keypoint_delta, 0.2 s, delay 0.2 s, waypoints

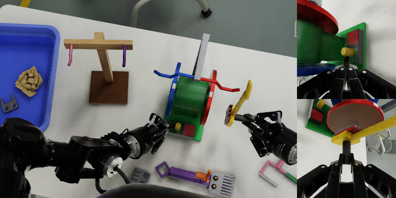R 269 902 283, -50 56 66, 13 -70 70, 18. L 62 984 292, 66 55 51, -11 74 -66, 0. Camera 1034, 0 93 36, 100 0 0

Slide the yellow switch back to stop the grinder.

R494503501500487511495512486 L500500499499501501499501501
